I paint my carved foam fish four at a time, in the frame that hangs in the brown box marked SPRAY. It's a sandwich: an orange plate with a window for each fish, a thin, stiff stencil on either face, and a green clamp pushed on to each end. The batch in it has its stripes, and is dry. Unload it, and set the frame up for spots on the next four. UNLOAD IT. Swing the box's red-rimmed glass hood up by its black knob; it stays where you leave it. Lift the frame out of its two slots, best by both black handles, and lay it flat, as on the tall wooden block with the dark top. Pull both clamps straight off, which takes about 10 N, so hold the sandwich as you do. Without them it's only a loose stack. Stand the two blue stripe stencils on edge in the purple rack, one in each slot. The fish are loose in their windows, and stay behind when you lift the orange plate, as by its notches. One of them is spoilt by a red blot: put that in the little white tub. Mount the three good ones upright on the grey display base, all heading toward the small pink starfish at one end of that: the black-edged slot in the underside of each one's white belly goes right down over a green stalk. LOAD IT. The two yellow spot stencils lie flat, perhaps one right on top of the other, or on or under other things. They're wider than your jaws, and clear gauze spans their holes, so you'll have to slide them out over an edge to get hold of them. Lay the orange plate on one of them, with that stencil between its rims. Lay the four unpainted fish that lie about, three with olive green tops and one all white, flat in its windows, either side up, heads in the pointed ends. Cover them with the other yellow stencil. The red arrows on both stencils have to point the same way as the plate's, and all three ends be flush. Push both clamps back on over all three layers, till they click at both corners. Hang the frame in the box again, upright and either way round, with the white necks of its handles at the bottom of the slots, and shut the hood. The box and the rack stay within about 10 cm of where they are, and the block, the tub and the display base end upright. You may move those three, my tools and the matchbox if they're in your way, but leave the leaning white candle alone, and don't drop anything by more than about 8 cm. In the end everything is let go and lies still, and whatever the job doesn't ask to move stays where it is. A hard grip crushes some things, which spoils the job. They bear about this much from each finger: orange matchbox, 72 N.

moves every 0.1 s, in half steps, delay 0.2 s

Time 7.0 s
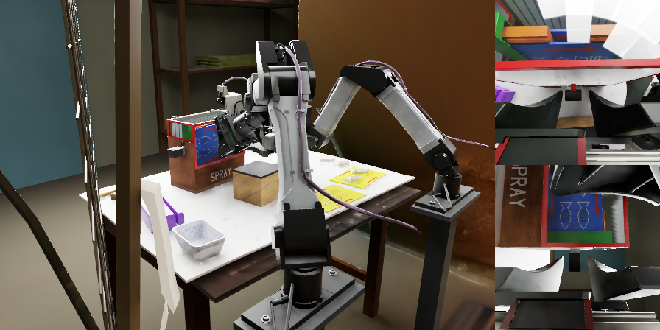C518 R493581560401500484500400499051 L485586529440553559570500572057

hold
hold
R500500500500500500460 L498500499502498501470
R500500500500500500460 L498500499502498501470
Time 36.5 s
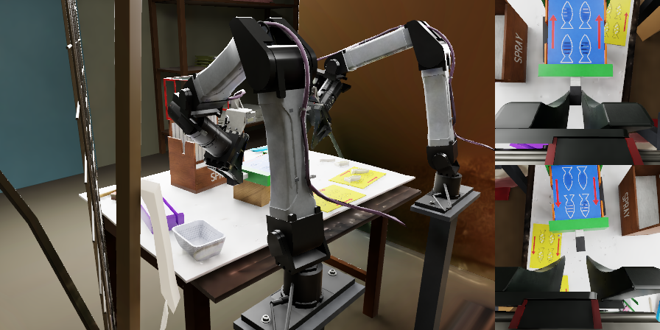C518 R542575523441566454433492574046 L495588480552563557574500433022

R490492391487604465506
R465524389480604465506
R453538396479602470500
R443554411481610478500
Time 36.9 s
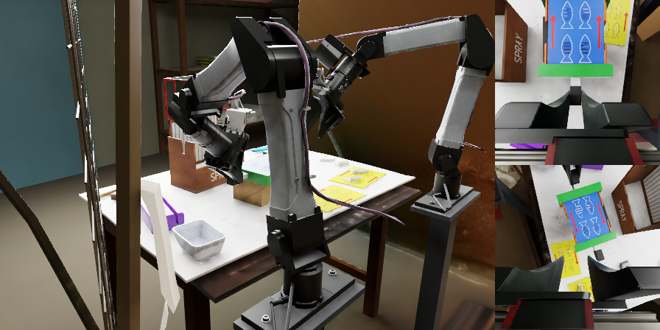C518 R542566502435571472455494589051 L495588480552563557574500433022

R434564422486616484500
R433570459496622495500
R434576495505626503500
R442576527512616510500
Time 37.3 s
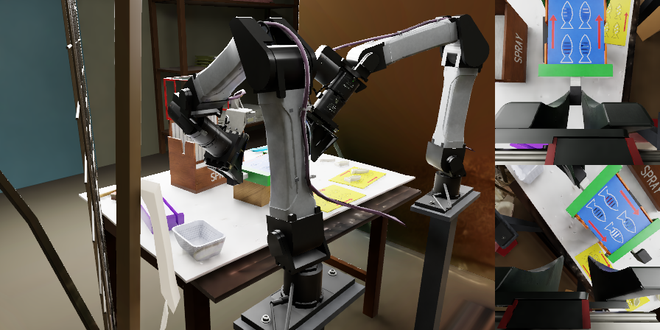C518 R534578479441580496501506600053 L495588480552563557574500433022

R444568535517604518500
R450548541515574521500
R451532542513550520500
R464512537509532515500
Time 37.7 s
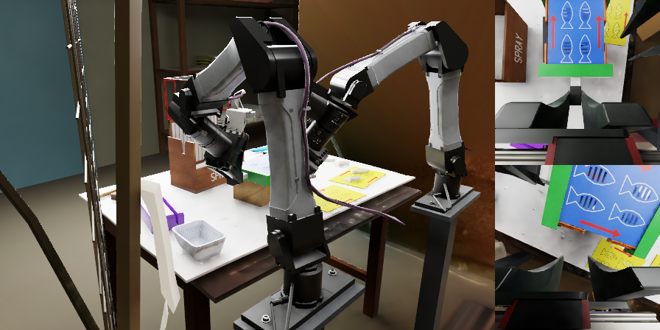C518 R529593480447580528547500588053 L495588480552563557574500433022

R480510527509520508500
R485504524508514505500
R486504522509512504500
R489506521508512503500
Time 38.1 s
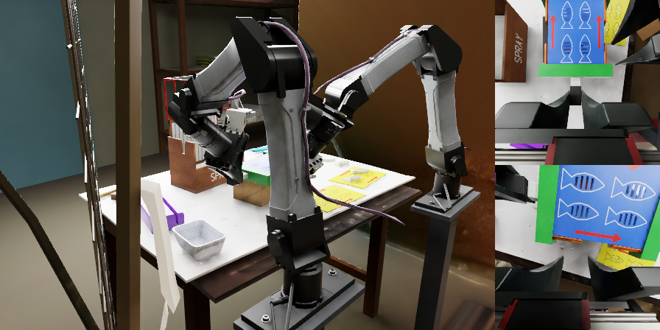C518 R526594481445577533553502584053 L495588480552563557574500433022

R489506521508512503500
R489502517508508503500
R490496512505506503500
R491492506
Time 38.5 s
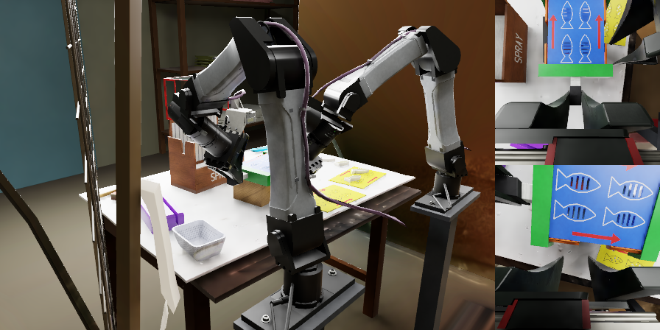C518 R526596482447577536556500583053 L495588480552563557574500433022

R493494503
hold
hold
hold
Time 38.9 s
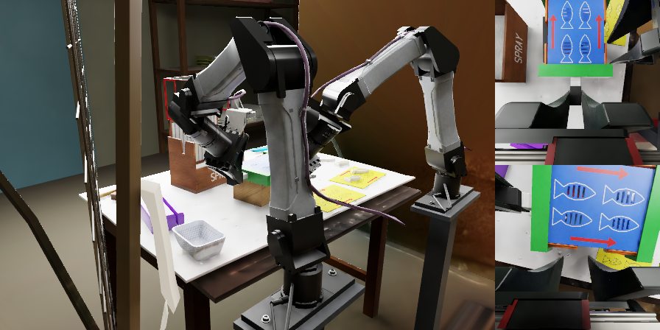C518 R525595484446575539558499581053 L494588480552563557574500433022

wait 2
R497500501
R493500503
R490498508498498499505
R489498510498498499505
R492500505
R492502502
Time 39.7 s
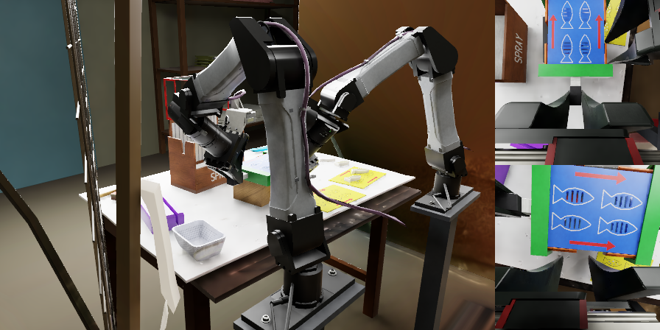C518 R523594486446575540559500580057 L494588480552563557574500433022

R492504502
R491502503
R492502502
R492502502
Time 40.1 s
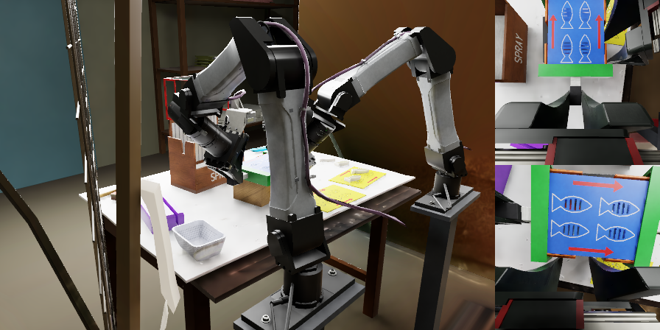C518 R522594487446575540560500580057 L494588480552563557574500433022

R496502500
hold
hold
hold
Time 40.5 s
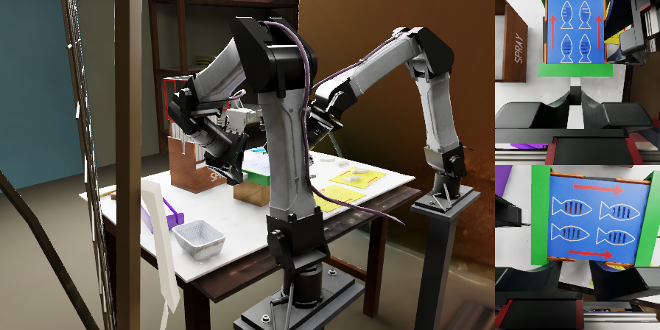C518 R521595487447575539559500581057 L494588480552563557574500433022

hold
hold
hold
hold
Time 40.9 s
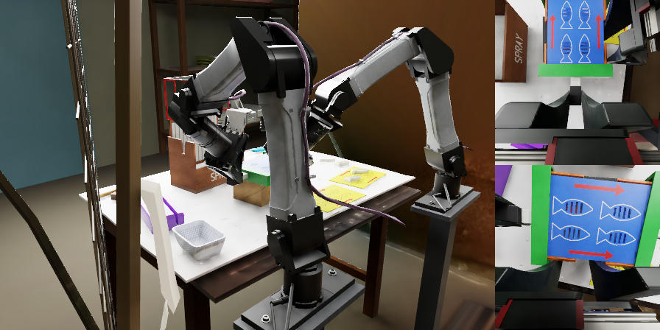C518 R521595487446575538558500581057 L494588480552563557574500433022

hold
R498500499500500500530
R498500499500500500530
R498500496499500502518
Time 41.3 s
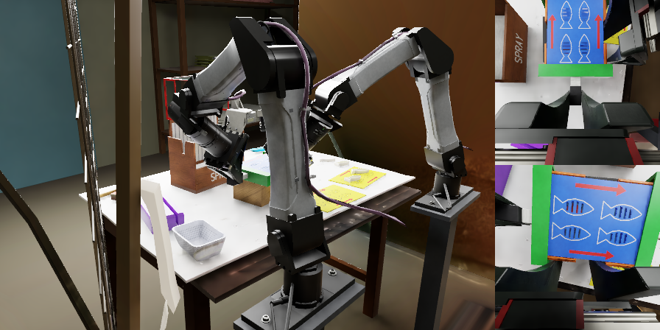C518 R521595488447576538558499581069 L494588480551564557574501433022

R497502493498500503506 L508498505
R497502493498502503505 L508498505
R499502494498502503504 L508498505
R499502494 L508498505
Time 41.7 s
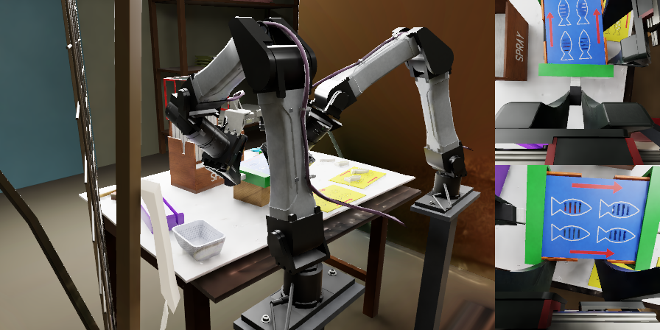C518 R521594488447575539557498582083 L493588479551564557574501433022

R499502494 L508498505
R499502494 L508498505
R499502494 L506498506499504497490
R499502494 L504498505499508497490
R499502494 L497496508499514497490
R500502496 L495498508502518497490
R502502497 L490498508504520498490
R504502498 L490496508506520499490
R506502499 L490496508506520499490
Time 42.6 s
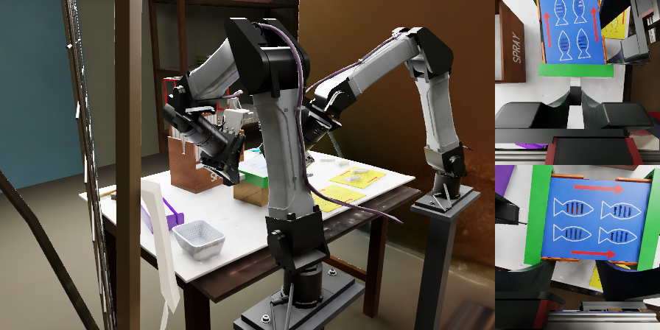C518 R520594487446575538557500582086 L492588479555565552569499427022

R504502500 L492496509507518497490
R504502500 L496496509508512498490
R505502503 L499496509508506498490
R505502503 L500496507504502498490
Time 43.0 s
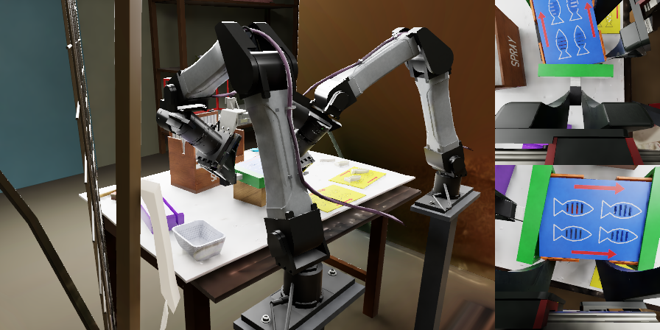C518 R520594487446575538558501582086 L491588479560565547562500422022

R504502505 L503496507
R505502503 L503496507
R505502503 L501496506
R503502502 L500496507
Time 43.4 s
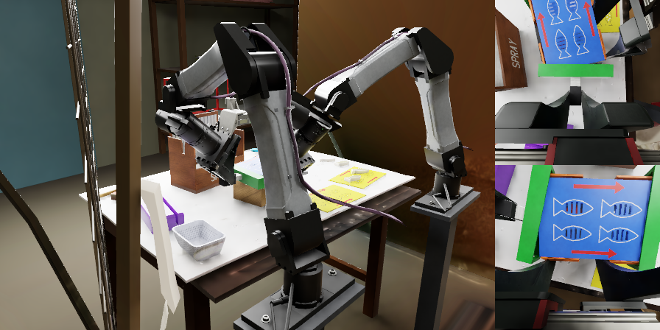C518 R520594487446575538558501581086 L490588479560565547561500421022

R503502502 L501496506
R504500500 L500494504
R504500500 L500496504
L500496504
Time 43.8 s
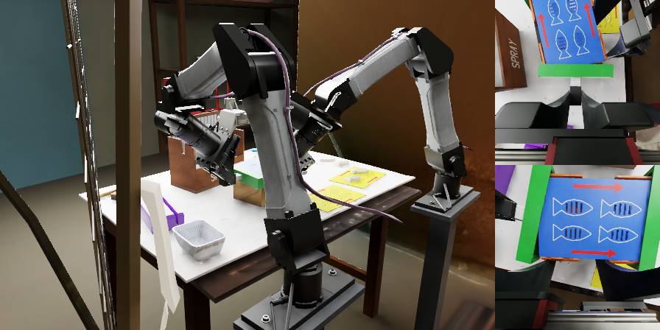C518 R520595487446575539559501581086 L490588479561564547562499421022

L500496504
L501496503
L501496503
L501496503
L501496503
L501496503
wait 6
R507500493498498499484
R514500485498498499484
R507478485499498502486
R497452486498498506495
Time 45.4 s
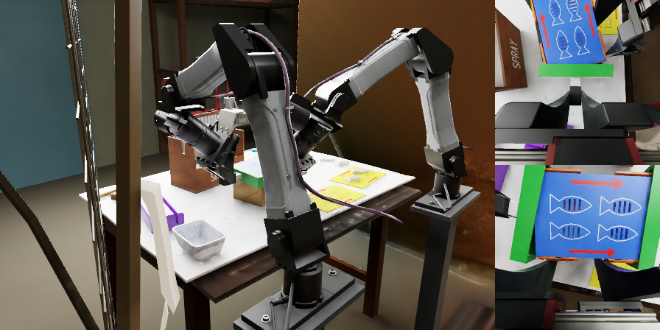C518 R522596488448576539559499581076 L490588479561564547562500421022

R487420487496500509493
R478396486494500513495
R462386497493500519493
R455392511493502522495
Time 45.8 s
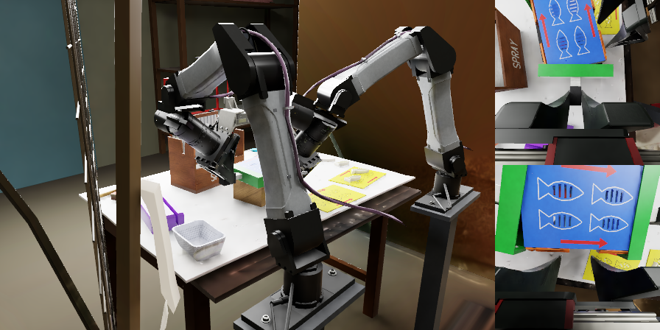C518 R526592488453578541558492581063 L490588480561564547562500421022

R448424536493504519493
R445450560495504516495
R443466570496504514494
R439472568495502516500
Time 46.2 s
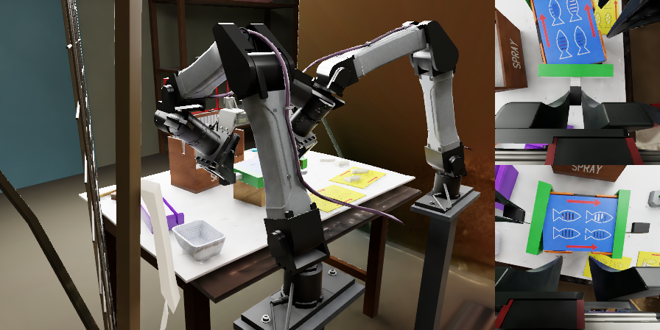C518 R522582494450576542561496579055 L490588480561564547562500421022

R443488551493498510500
R451506540495496504500
R459518516496494500500
R465524499494494498500
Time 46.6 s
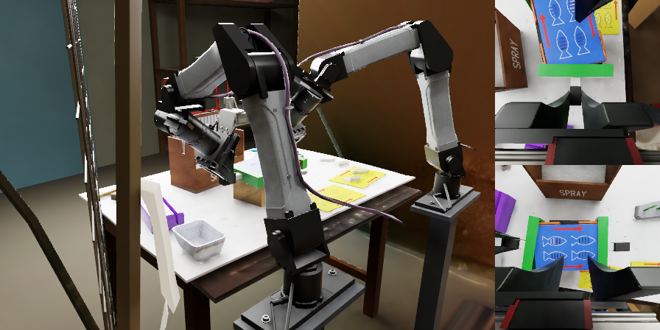C518 R517580505448573544564499577052 L490588480561564547562500421022

R469516492493494500500
R473514490493496500500
R480528490491496496500
R487542487491496492500
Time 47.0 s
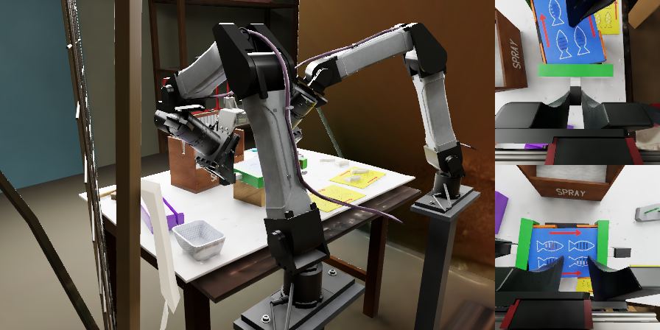C518 R516583506450575543563497578051 L490588480561564547562500421022

R490546486489496491500 L497502501
R491552485490494489500 L494502501500498500490
R491552485490494489500 L491504503499496502490
R491550487490496489500 L487506506499494502490
R491550487490496489500 L487504506499494502490
R491550487490496489500 L488504504
R491550487490496489500 L491504503
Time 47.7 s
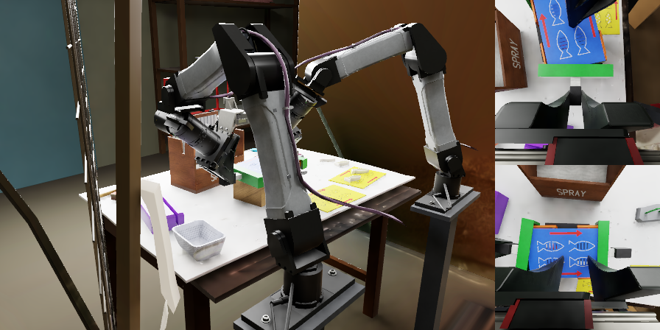C518 R516583506450575543563497578051 L490588480561564548562499422022

R491550487490496489500 L491504503
R491550487490496489500 L485504497
R491550487490496489500 L480504494
R491550487490496489500 L476504485
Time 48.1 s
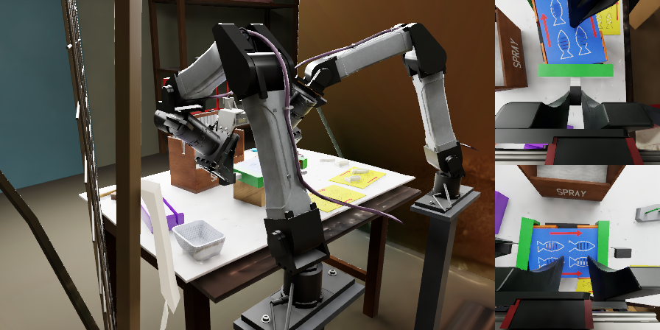C518 R516583506450575543563497578051 L490588480560564548563499422022

R491550487490496489500 L474506478
R491550487490496489500 L466506471
R491550487490496489500 L464506467
R491550487490496489500 L467506469
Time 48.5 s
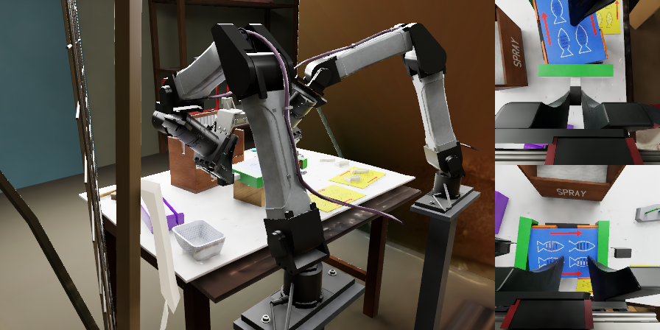C518 R516583506450575543563497578051 L489588478561563548563499422022

R491550487490496489500 L471506474
R491550487490496489500 L478508479498500506490
R491550487490496489500 L482510484496500507490
R489542488491496492500 L485510486494500506490
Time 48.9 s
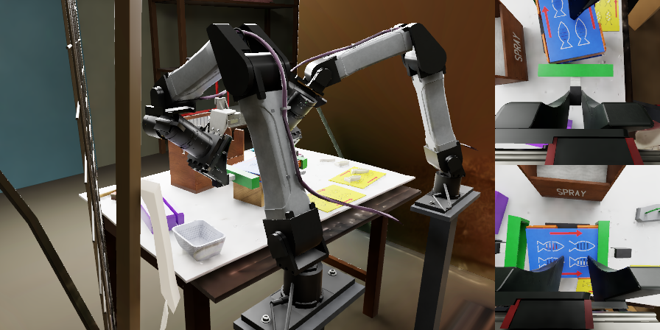C518 R516583506450575543563497578051 L486588476561562550563500423022

R485534490492496495500 L486512484494500506490
R481520493493498500500 L485512486494498506490
R475510494493498503500 L486512484492498505490
R473500494494498506500 L488514485492498505490
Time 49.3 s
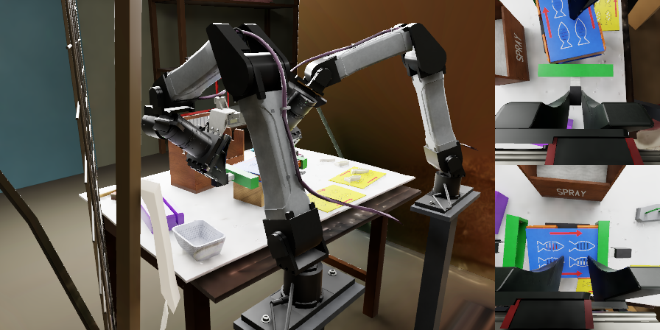C518 R516583506450575543563497578051 L486587476561562550563501422022

R473500494494498506500 L490512486492500505490
R473492494495498508500 L494510491495500504490
R473486494495498508500 L496508495
R474482495495498508500 L497506498
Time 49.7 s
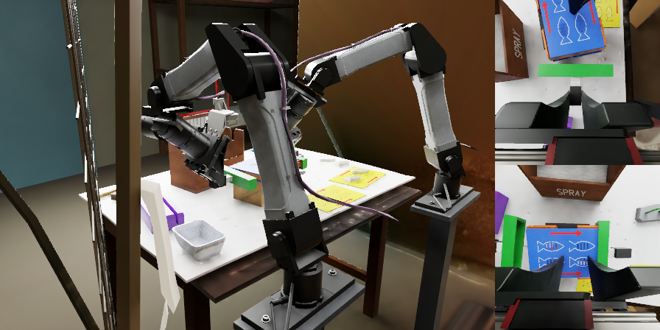C518 R516583506450575543563497578051 L485588474560564549563500423022

R474476495493498510500 L499504497
R474470495494498513500 L501504498
R474466495494498513500
R474466495494498513500
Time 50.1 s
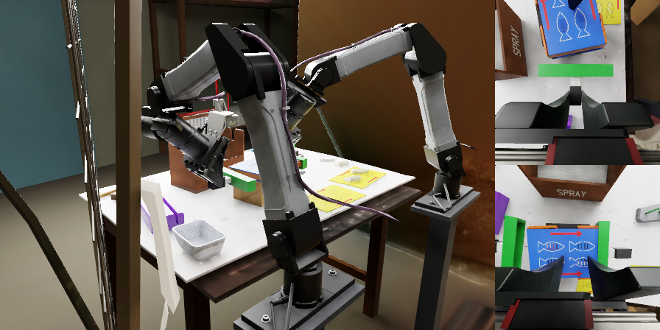C518 R516583506450575543563497578051 L484588474559565548563500423022

R474466495494498513500 L503502499
R474466495494498513500 L503502499
R474466495494498513500
R479472496495498511500
R488480497497500508500
R494488498
R497492498
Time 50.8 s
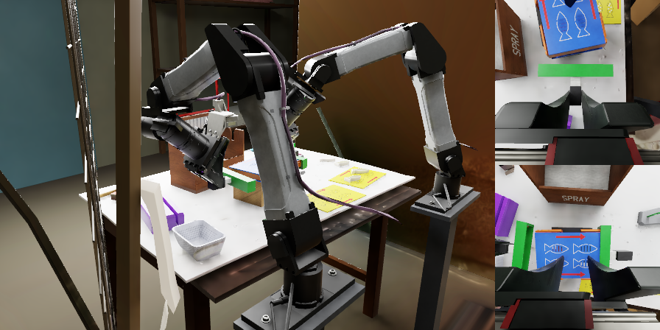C518 R513580506447574542562501578051 L484589474559565548563500423022

R498494499
R498496499
hold
hold
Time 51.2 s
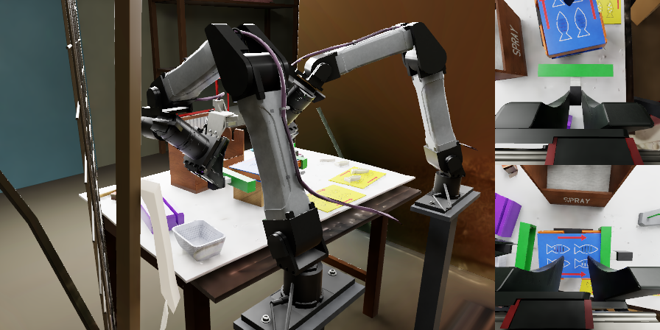C518 R513579506446573541562502578051 L484589474559565548563500423022

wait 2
R502498501499492497500 L499512497497494501490
R503496499502484494500 L497522493493486503490
R506488502503466488500 L490536489487470509490
R509484504505452482500 L485540483482456512490
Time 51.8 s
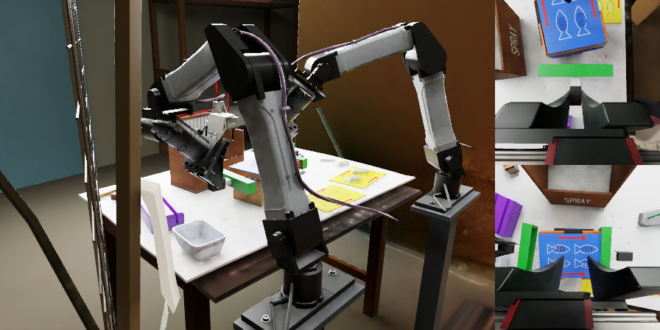C518 R513578506445573540560502580051 L484592474558565549565500424022

R516478505510432478505 L488526490486438507490
R518474502511418476505 L490512501492424505490
R517470499514406478506 L503504509498424492490
R514468497514400483500 L516504513502430482490
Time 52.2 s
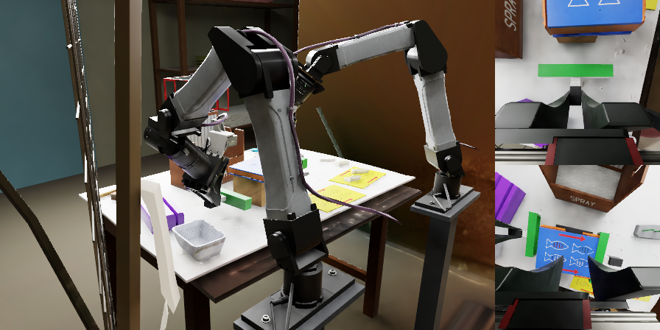C518 R514574508443578527538495592055 L480601474538569562582506443022

R514468497514398490500 L516516505500452481490
R514470497513396494500 L513524499495470485490
R518476502513394499505 L504518500495484492490
R519480507511392502505 L498514506498492499490
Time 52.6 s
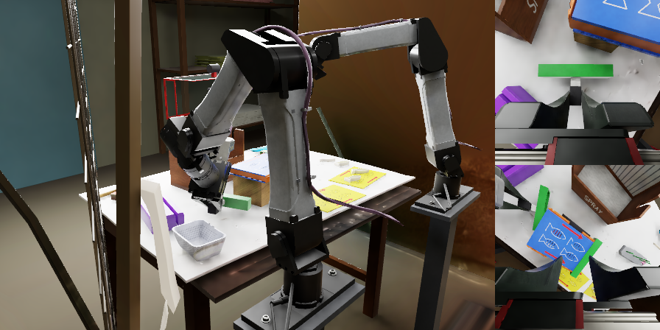C518 R517569510442581509499489599058 L482605475525566571594501465022

R528498523503392507505 L498514506
R535514534495392511500 L501516503
R552544553480406513500 L500508504
R561566561465418513500 L500502504
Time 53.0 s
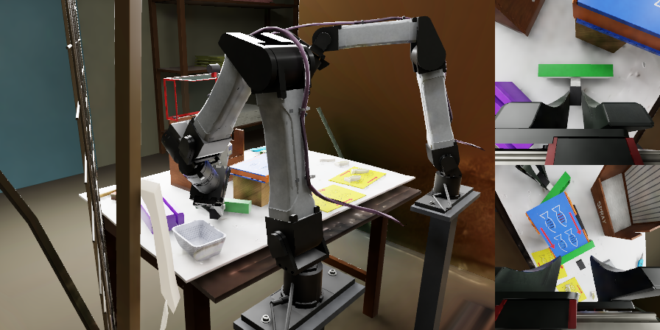C518 R523566518446582481449487585064 L482608475524565572595498470022

R560578555456438517500 L500502504
R549584546450452522500 L500502504
R522568510459466523500 L500502504
R504562479466476519500 L500502504
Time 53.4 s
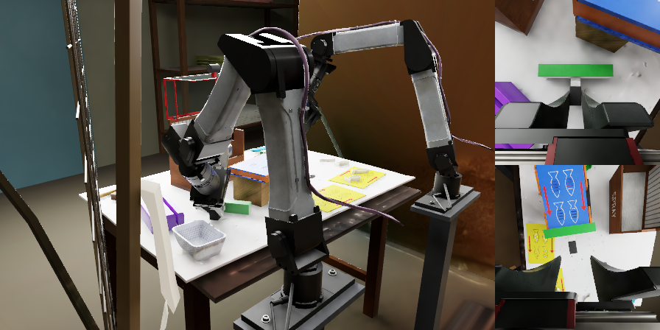C518 R535573534451574454429496570064 L482608475524565572595498470022

R495550463475482510500
R497540465479488503500
R502538471482492498500
R505540474482494495500
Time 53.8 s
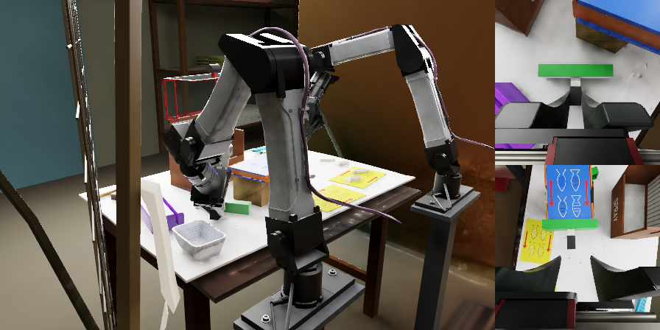C518 R536576535448565445424493564064 L482608476523566572595499470022

R506540475483496494500
R506538475483496494500
R505534482485498493500
R501520487492498495500
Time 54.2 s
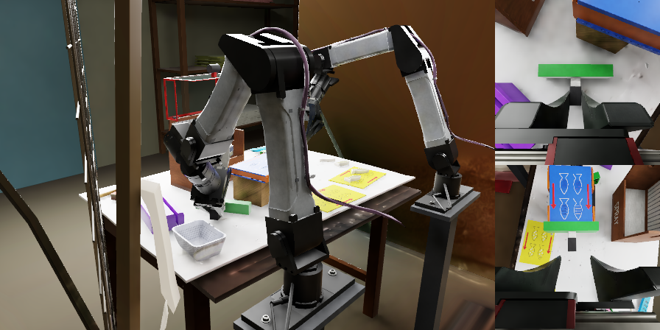C518 R536579533449563442423496564064 L482608476523566572595500470022

R501506491
R500500493
hold
hold
